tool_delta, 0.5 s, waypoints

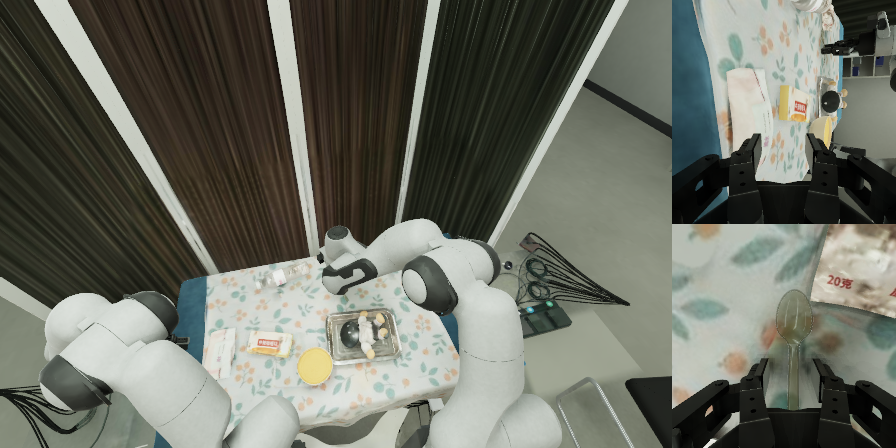R -24 1071 632, -1 100 -2, 84 2 54, 38. L -528 984 384, 87 46 19, 46 -89 4, 40. Camera 1092, -2 74 67, 100 3 0

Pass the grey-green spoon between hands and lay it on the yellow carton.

R502502499498501500501 L490510502499498495499
